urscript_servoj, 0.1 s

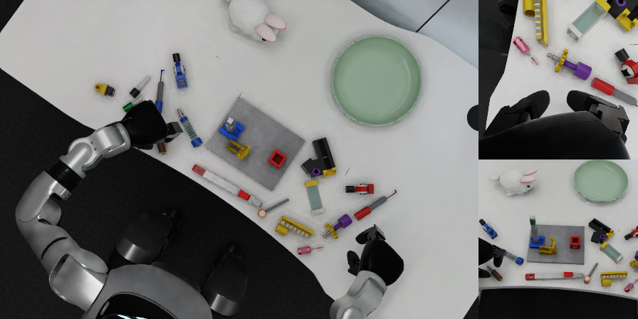R joints -6 -59 8 -1 -18 21 22, 288 -282 69, 1 34 -94, 100 -2 0, 20, tips -10 62 133, -10 90 131, -47 33 64. L joints -10 54 -17 5 35 -21 -17, 276 194 52, -11 -14 -98, 76 -66 1, 24, tips 5 66 124, 7 97 131, 44 39 55. Camera 242 -26 1392, 6 4 -100, 50 -87 0
servoj([-0.0974, -1.0363, 0.1471, -0.0228, -0.3193, 0.3642, 0.3853]) # right
rq_move(201) # right
set_thumb([-0.010, 0.062, 0.133]) # right
set_index([-0.010, 0.090, 0.131]) # right
set_middle([-0.047, 0.033, 0.064]) # right
servoj([-0.1663, 0.9505, -0.2995, 0.0861, 0.6115, -0.3604, -0.2886]) # left
rq_move(192) # left
set_thumb([0.005, 0.066, 0.124]) # left
set_index([0.007, 0.097, 0.131]) # left
set_middle([0.044, 0.039, 0.055]) # left

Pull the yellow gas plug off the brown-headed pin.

rq_move(206) # right
set_thumb([-0.010, 0.061, 0.133]) # right
set_index([-0.011, 0.091, 0.131]) # right
servoj([-0.1722, 0.9323, -0.3261, 0.1327, 0.6503, -0.3923, -0.2461]) # left
rq_move(197) # left
set_index([0.007, 0.096, 0.130]) # left
